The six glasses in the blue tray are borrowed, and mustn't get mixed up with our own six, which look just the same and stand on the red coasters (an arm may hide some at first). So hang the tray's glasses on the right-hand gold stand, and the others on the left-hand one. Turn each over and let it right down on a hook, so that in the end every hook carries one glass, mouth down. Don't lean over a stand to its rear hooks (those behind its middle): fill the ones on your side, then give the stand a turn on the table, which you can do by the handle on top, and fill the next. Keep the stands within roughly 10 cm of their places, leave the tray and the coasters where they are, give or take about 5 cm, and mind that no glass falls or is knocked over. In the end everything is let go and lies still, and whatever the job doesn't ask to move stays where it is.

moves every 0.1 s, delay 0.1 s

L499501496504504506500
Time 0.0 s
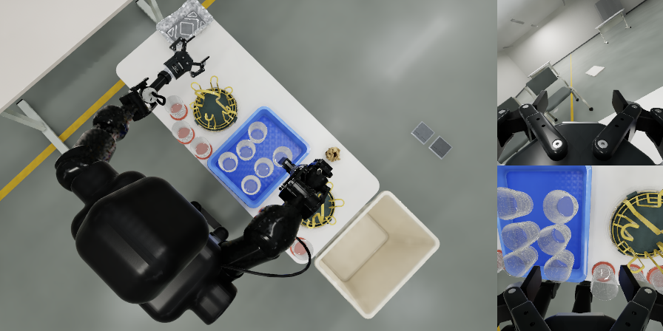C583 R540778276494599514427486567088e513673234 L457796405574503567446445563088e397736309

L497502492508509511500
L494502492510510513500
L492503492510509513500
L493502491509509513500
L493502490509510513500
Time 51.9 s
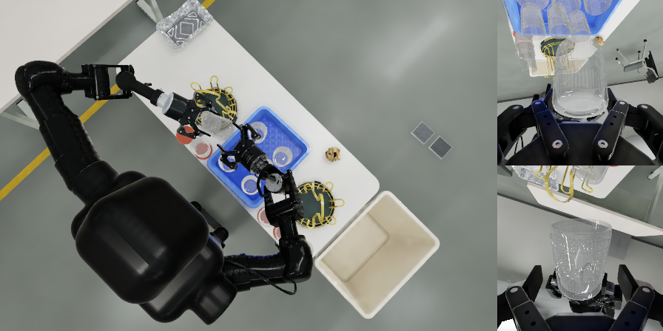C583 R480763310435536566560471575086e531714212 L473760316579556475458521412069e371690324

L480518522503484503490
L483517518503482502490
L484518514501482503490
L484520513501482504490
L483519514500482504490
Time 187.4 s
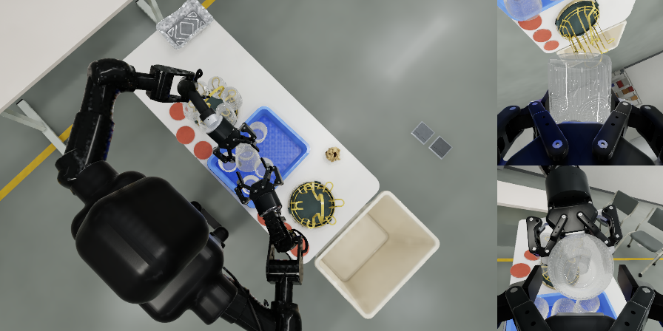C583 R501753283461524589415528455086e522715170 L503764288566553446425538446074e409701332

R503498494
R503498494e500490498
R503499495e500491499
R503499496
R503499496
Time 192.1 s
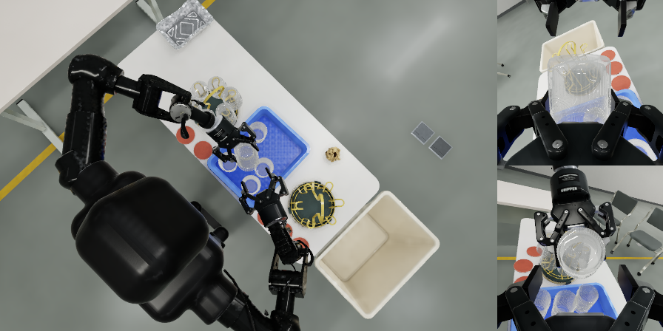C583 R504752276461524589416528455086e520708167 L502764288566553447575462554074e400697333

hold
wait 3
R498501505
R496502509
R494502511
R494502511
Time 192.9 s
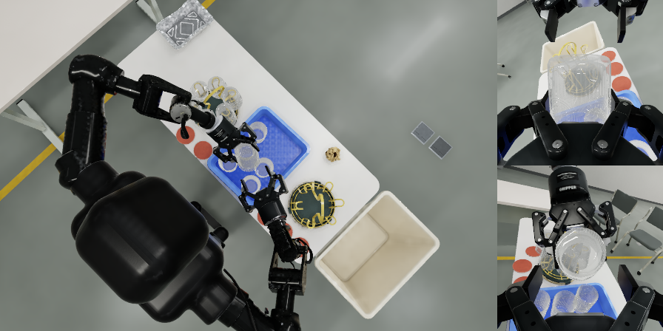C583 R504752278461525589415528455086e520709168 L503764288566553447575462554074e400697333

R495501510
R497500506
R497501505
R496502506
R496501507
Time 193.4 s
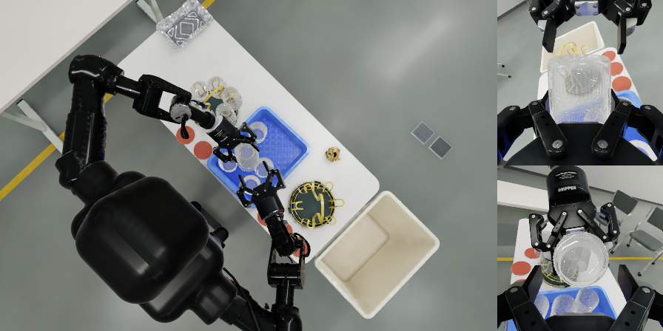C583 R502753282461524589415528455086e522712170 L503764288566553447575462554074e400697333

R496501507
R497501506
R497501505
R498500505
R498500505
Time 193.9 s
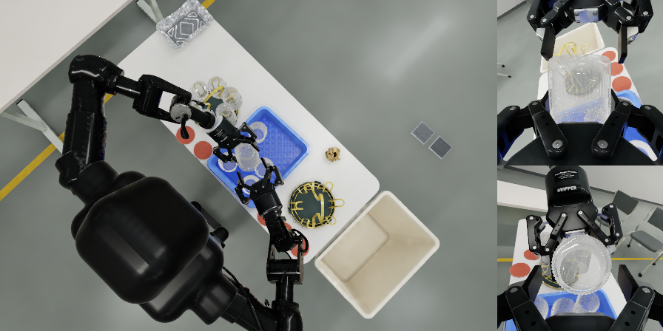C583 R501754284461524589415528455086e523714171 L503764288566553447575462554074e400697333

R498501504
R498501504
R498501504
R498500503
R499501503
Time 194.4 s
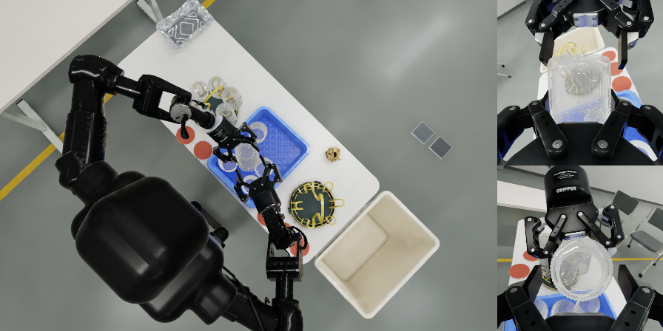C583 R500754286461524589415528455086e523715173 L503764288566553447575462554074e400697333

R499501503
R498500503
R498500503e503497505
R498500503e503497505
R498500503
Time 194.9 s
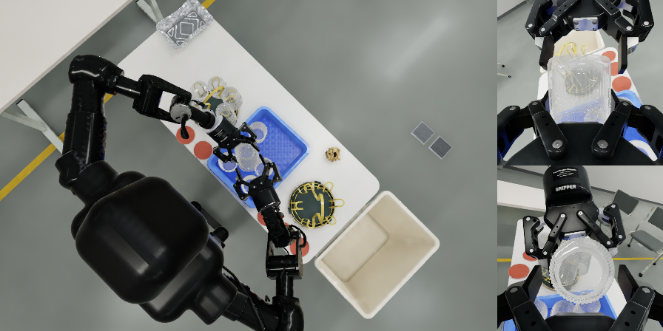C583 R500755287461525589415528455086e524715174 L503764288566553447575462554074e400697333

R499500503
R498500503
R499500503
R499500503
R499500502
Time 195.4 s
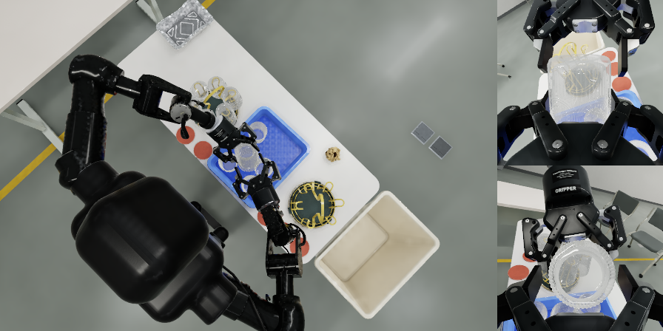C583 R499755288461524589415528455086e524716175 L503764288566553447575462554074e400697333

hold
hold
hold
R499500501501500500468
R500500501501500500468
R500500500500500500479
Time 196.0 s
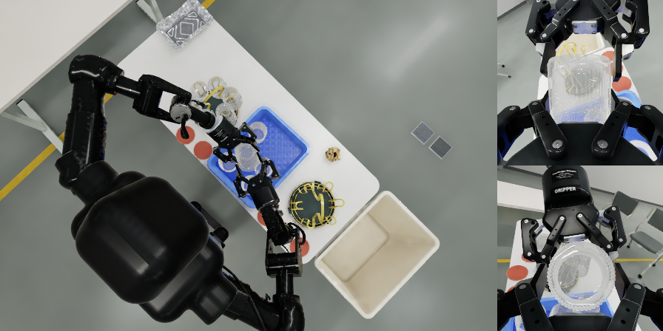C583 R499754288461524589415529455072e524716175 L503764288566553447575462555074e400697333

R499500499500499500487
R500501499500499500487
R500501500500500500487
hold
hold
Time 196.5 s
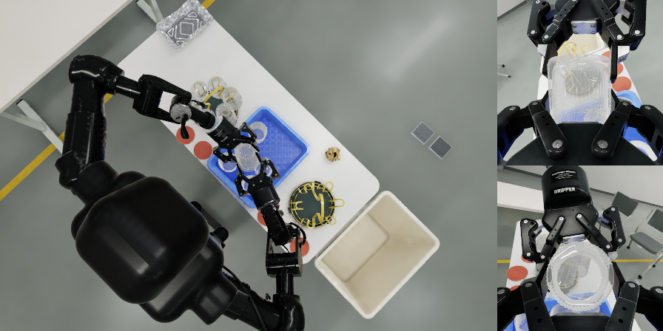C583 R499754288461524589416529455068e524716175 L503764288566553447575462555074e400698333

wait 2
L499500500500500500514
L500500500500500500514
L500500500500500500512
R500497501
R500497501
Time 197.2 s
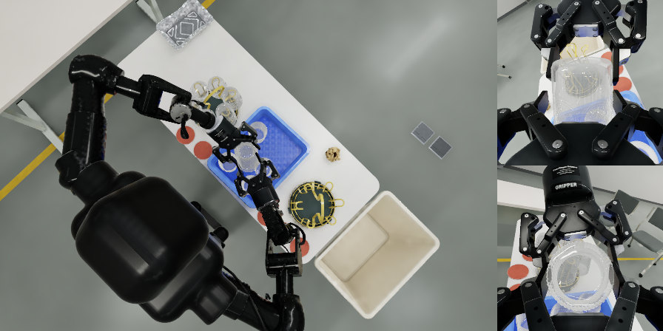C583 R499755288461525589415528455068e524716175 L503763288566553446575462554086e400697333

R500498500
R500498500
L493496506
L487491511
L481485517
L478482519
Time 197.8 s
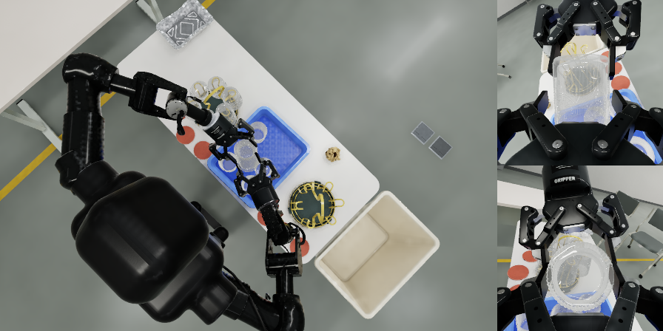C583 R499755288460524589416529455068e524716175 L499761290566553446575462554086e396695332

L477482521
L478482521e475475495
L487490514e486482497
L497494508
L500498500
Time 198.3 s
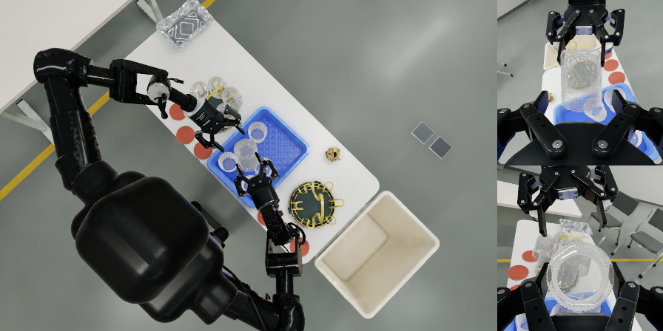C583 R499755288460524589416529455068e524716175 L491754298566553447575462555087e386686331

hold
hold
R504501501499502501490e500501499
R515503502497507502490e498501497
R529507501494513504490e496501493
R541511498491519506490e494501489
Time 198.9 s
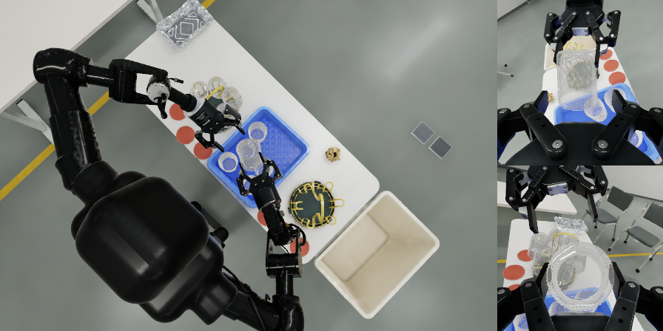C583 R504756289467526591412525460068e523716174 L491753298566553447575462554087e386686331

R550517492489523507490e492501486
R554522483486526508490e490500485
R555526474483527509490e489498484
R550528465482526509490e489497484
R544530458482524508490e489495485
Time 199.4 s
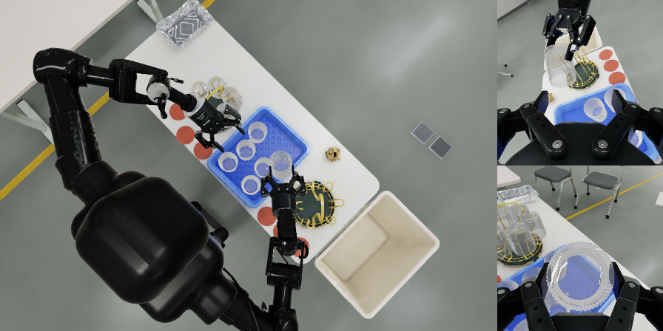C583 R531766281503547588400506500068e519716167 L491753298566553447575462554087e386686331

R536530453481522508490e490494486
R527527451481519507490e490494488
R518522454483515506490e491494489
R511518460486511505490e493494492
R507512469490508504490e495495494
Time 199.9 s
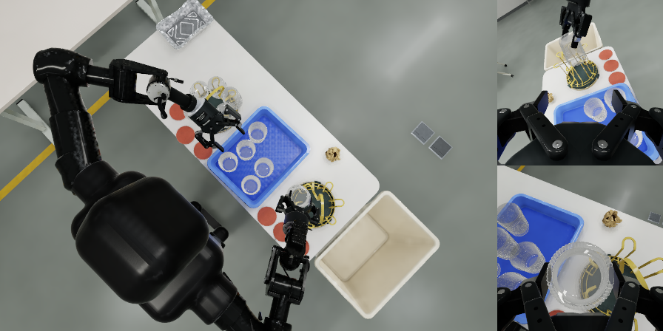C583 R546779257523574564406500535068e514714161 L491753298566553447575462554087e386686331

R503507481493505502490e497497497
R501503492497502501490e499499499
hold
hold
hold
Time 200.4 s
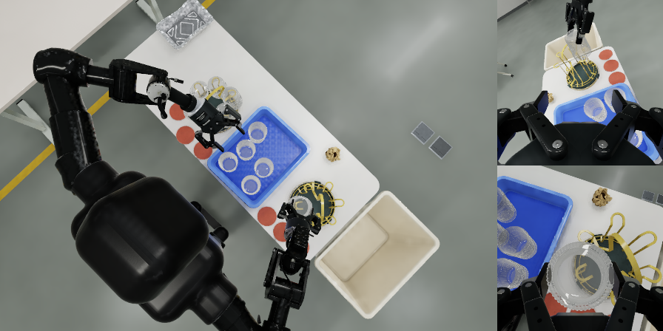C583 R547782251525579556409500540068e513712159 L491753298566553447575462554087e386686331

hold
L498507500504506497500
L496513499509512494500
L495517499510513494500
L495517499509514494500
L495517500510514493500
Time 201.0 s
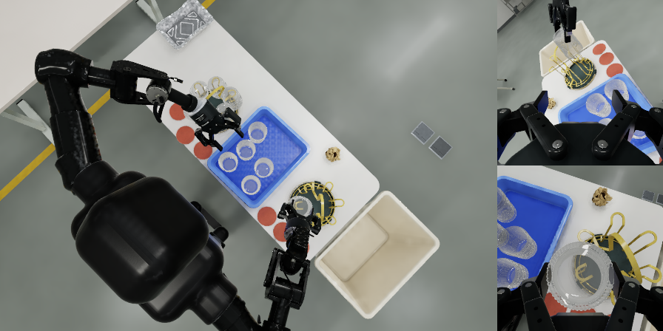C583 R547782251524579556409500540068e513712159 L489758298561555443579450536087e386687331

L495518500510513493500e504500501
L494518499510513494500e505500501
L496515502511514493500
L495517501511514493500
L493520501511513494500
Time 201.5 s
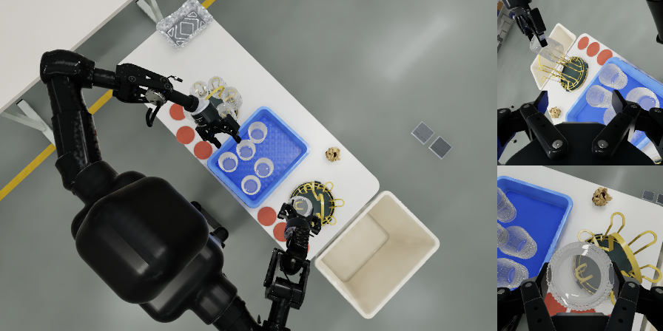C583 R547782251524579556409500540068e513712159 L485769299552561440576435499087e387689331

L493520500511513495500
L492521500511512495500
L492520499512512494500
L491521499512512495500
L492522498512512495500
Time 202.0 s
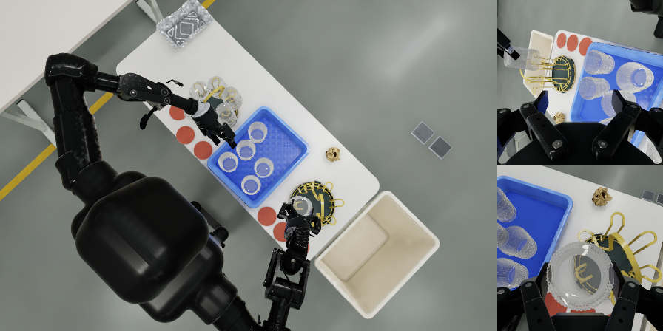C583 R547782251524579556409500540068e513712159 L482778300545569444566432469087e387693331

L492522498513511495500
L492522497513510496500
L492522494513510495500
L492522493513510495500
L491523492513510496500
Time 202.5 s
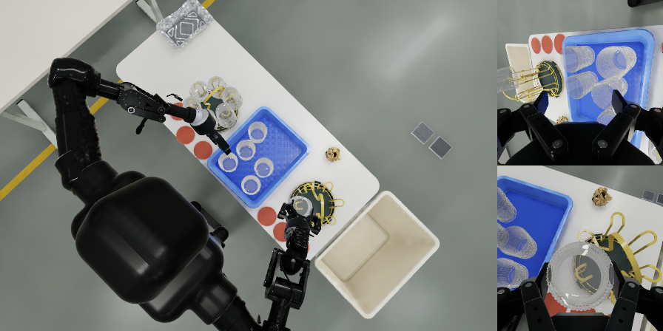C583 R547782251524579556409500540068e513712159 L478789300542579455551439440087e386698330

L494522492514510495500
L494522491515509495500
L494522490515508496500
L495522489514508496500
L496521489515509495500
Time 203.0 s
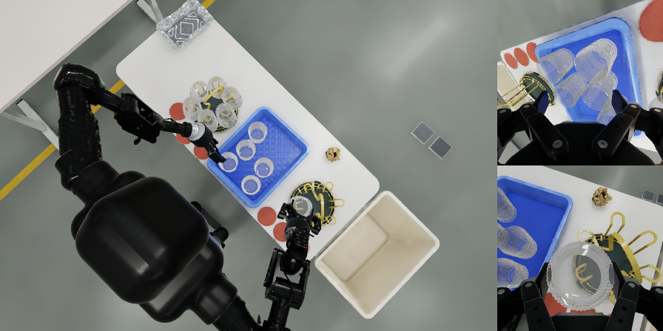C583 R547782251524579556409500540068e513712159 L475801298543586473534457417087e387704329

L497522490515508495500
L499522491515507495500
L499521491515507496500
L500512492508504498500
L502510494507504498500
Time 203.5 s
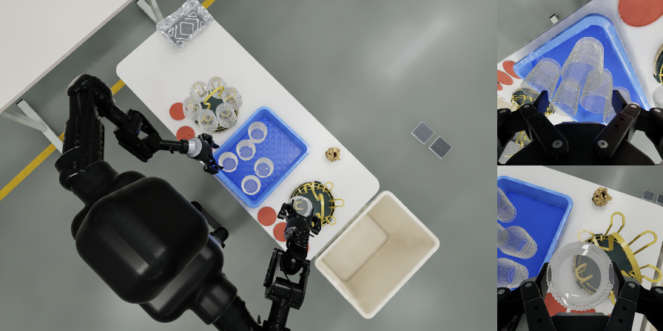C583 R547782251524579556409500540068e513712159 L474811295547588491519480404087e390714326

L503512498511505496500
L502513495510505497500e500518490
L503510496506503499500e499514491
L501509497504502500500
L503508499504502499500
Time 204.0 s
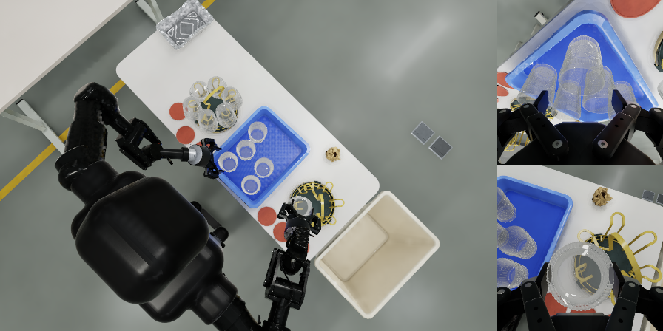C583 R547782251524579556409500540068e513712159 L475815294551586501512494401087e391721322

L504507499503502499500
L503507499503502499500
L503506499503501499500
L501504499e496506494
L501501498e495504496
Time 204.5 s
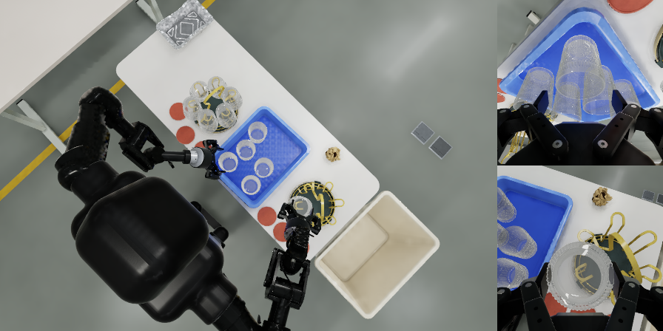C583 R547782251524579556409500540068e513712159 L477818294552585505509500400087e393724321

L498502498
L498501499
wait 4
R500501500
R500502500
R500503501
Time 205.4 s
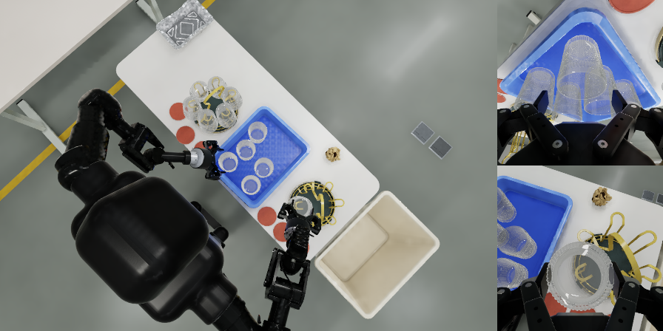C583 R548782251525579556409500540068e513712159 L477819294552585505509500400087e392725320

R499504501
R499503501
R500503501
R500503501
R499503501
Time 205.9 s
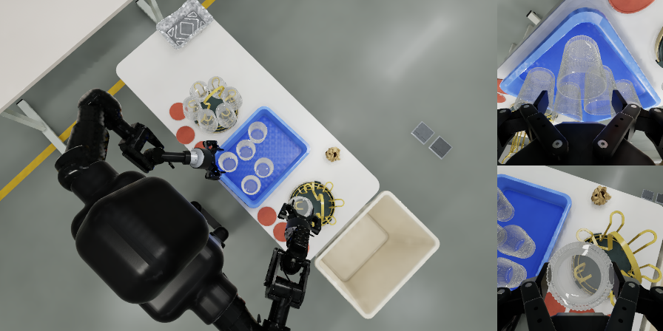C583 R548783251525579556409500541068e513713159 L477819294552585504509500400087e392725320

R499503501
R499503501
R499503501
R499503501
R500503501
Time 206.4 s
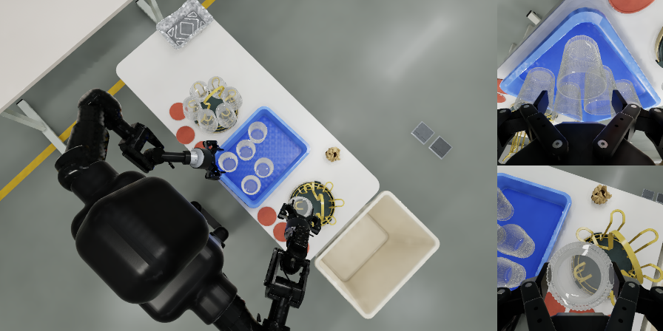C583 R548784251525579556409500541068e513714159 L477819294552585504509500400087e392725320

R500502501
R499502501
R499502502
R499503501
R500503501
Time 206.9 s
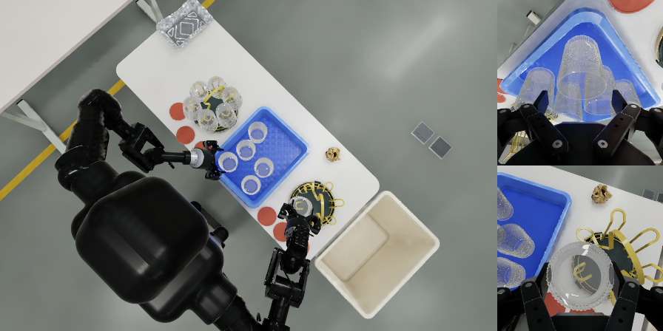C583 R548785251525579556409500540068e513715160 L477819294552585504509500400087e392725320

R499503501
R499503501
R499503501
R499504501
R499503501
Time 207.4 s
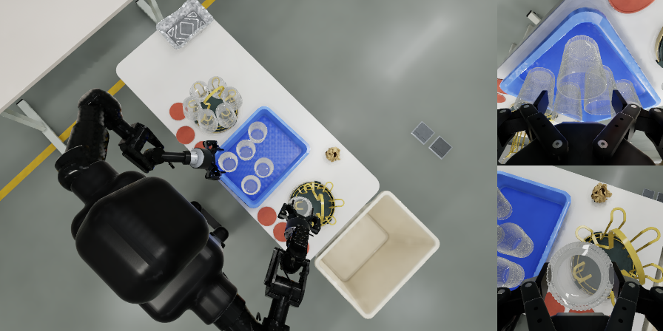C583 R548786251525579556409500541068e513716160 L477819294552585504509500400087e392725320

R499503501
R499503501
R499503501
R499503501
R499503501
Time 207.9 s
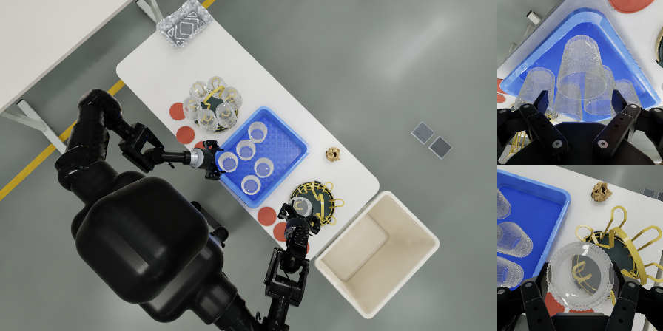C583 R548788250525579556409500541068e513717160 L477819294552585504509500400087e392725320

R499502502
R499502502
R500503501
R500504501
R499503501
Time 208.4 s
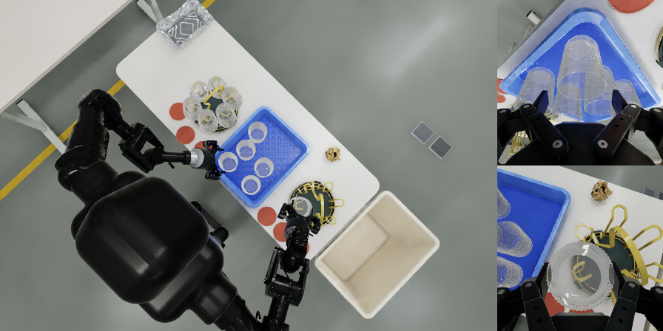C583 R549789250525579556409500541068e513718160 L477819294552585504509500400087e392725320

R499502501
R499503501
R499504501
R499504501
R499503501
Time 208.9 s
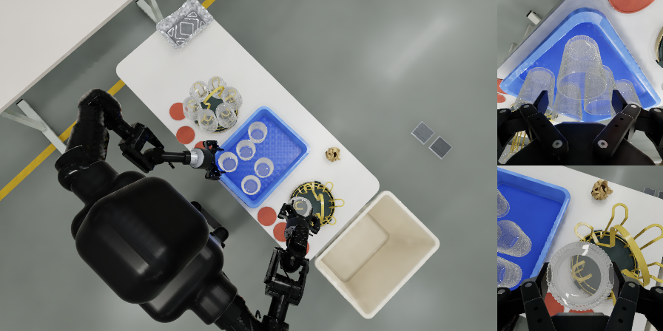C583 R549790250525579556409500541068e513719160 L477819294552585504509500400087e392725320

R499502502
R499503502
R499503501
R499502501
R499502501
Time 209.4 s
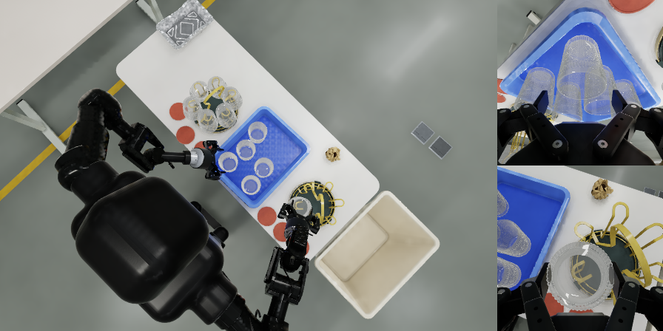C583 R549791251525579556409500541068e513719160 L477819294552585504509500400087e392725320

R499503501
R499503501
R499503501
R499503502
R499503502
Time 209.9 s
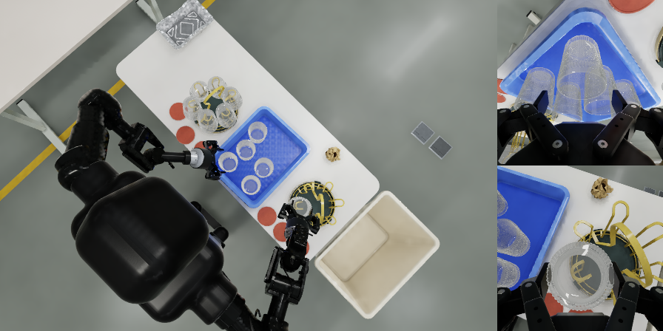C583 R549792250525579556409500541068e513720161 L477819294552585504509500400087e392725320

R499503501
R499503501
R498503501
R498504501
R499504501
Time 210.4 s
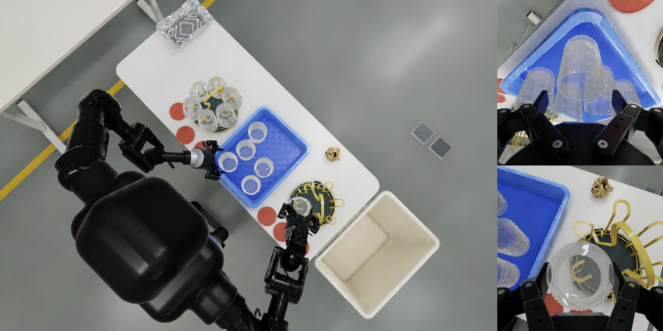C583 R549793251525579556409500541068e513721161 L477819294552585504509500400087e392725320

R499504501
R499503501
R499502501
R499502502
R499503502
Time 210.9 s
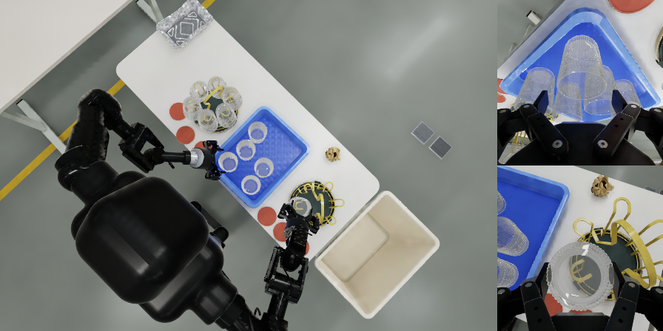C583 R549795251525579556409500541068e513722161 L477819294552585504509500400087e392725320

R499503501
R499503501
R498503501
R498503501
R499503501
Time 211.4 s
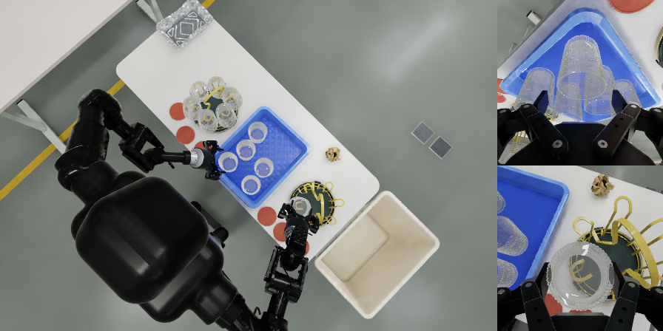C583 R549796251525579556409500541068e513723161 L477819294552585504509500400087e392725320

R499504501
R499503501
R499503502
R499503502
R498503502
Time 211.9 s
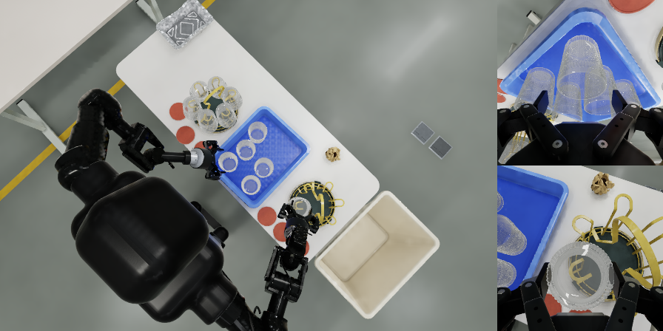C583 R549797250525579556409500541068e513723161 L477819294552585504509500400087e392725320

R499502501
R499502501
R499502501
R498503501
R499503502
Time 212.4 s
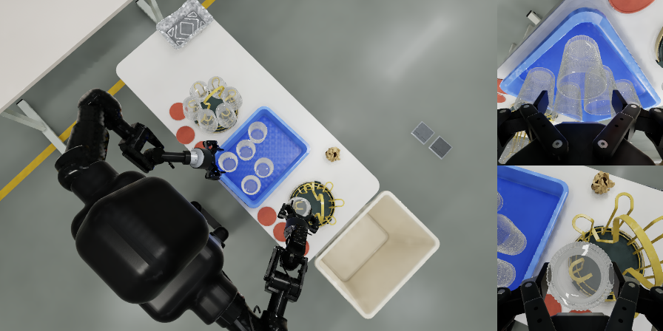C583 R549798251525579556409500541068e513724162 L477819294552585504509500400087e392725320

R499504501
R499503501
R498503501
R498503502
R499503501
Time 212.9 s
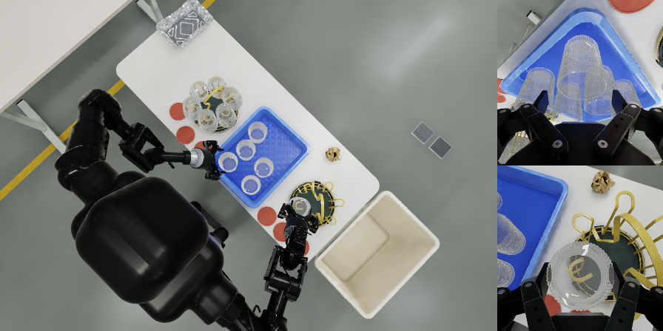C583 R549799251525579556409500541068e512725162 L477819294552585504509500400087e392725320

R499503501
R499503502
R498503502
R499503502
R499503501
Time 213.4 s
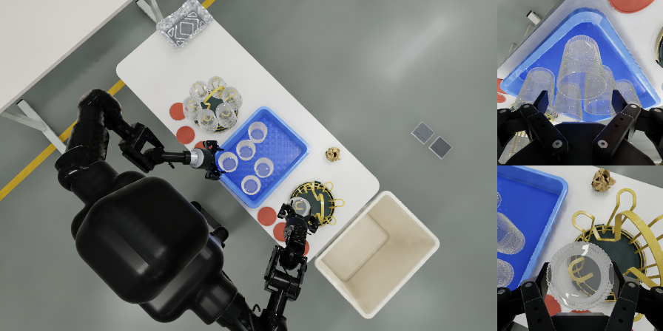C583 R549801251525579556409500541068e512726162 L477819294552585504509500400087e392725320

R499502501
R499502502
R498503502
R498503502
R499503501
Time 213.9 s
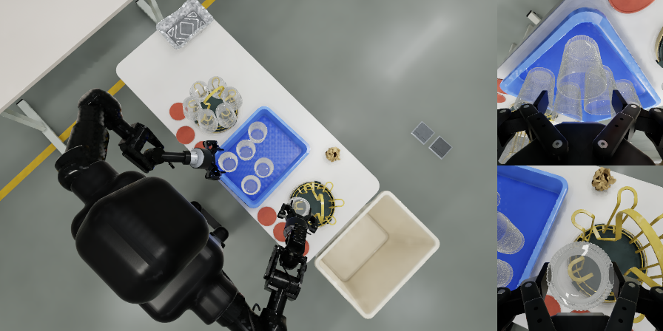C583 R549802251525579556409500541068e512726162 L477819294552585504509500400087e392725320

R499503501
R499503501
R498503502
R499503502
R499503502
